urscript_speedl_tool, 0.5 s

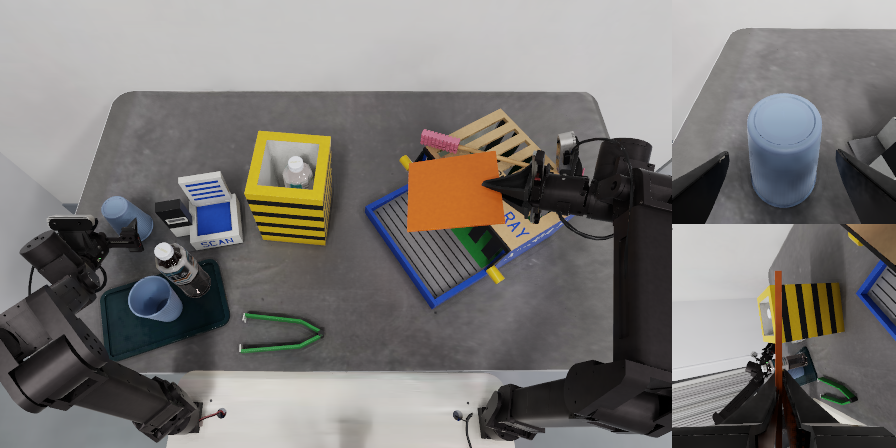R 250 573 343, -84 38 40, 33 93 -17, 4. L -486 804 384, 0 50 86, 100 -1 0, 85. Camera 893, 0 90 43, 100 0 0

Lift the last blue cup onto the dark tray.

speedl(in_tool([0.000, 0.000, 0.000, 0.00, 0.00, 0.00]), a=5) # right
rq_move(255) # right
speedl(in_tool([-0.011, 0.002, 0.043, 0.01, -0.01, 0.00]), a=5) # left
rq_move(77) # left
